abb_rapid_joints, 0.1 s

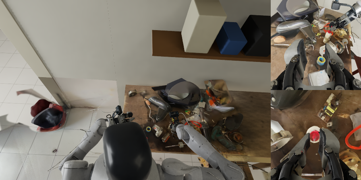R joints -49 11 27 -128 -1 23 35, 384 -371 112, 58 6 -81, 14 -99 2, 15. L joints 78 -67 -56 -99 42 -35 -14, 410 -45 206, 30 -95 4, -93 -29 25, 35. Camera -89 -23 1294, 56 -3 -83, -2 -100 3
T_ROB_R: MoveAbsJ [-48.8,10.7,27.5,-127.5,-1.3,22.8,35.2], vmax, fine, tool0;
T_ROB_R: g_MoveTo 15.1;
T_ROB_L: MoveAbsJ [77.9,-67.4,-56.1,-99.3,41.8,-35.3,-13.9], vmax, fine, tool0;
T_ROB_L: g_MoveTo 35.0;

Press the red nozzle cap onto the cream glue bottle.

T_ROB_R: MoveAbsJ [-48.9,10.8,27.4,-127.5,-1.1,22.6,35.4], vmax, fine, tool0;
T_ROB_R: g_MoveTo 8.1;
T_ROB_L: g_MoveTo 36.4;
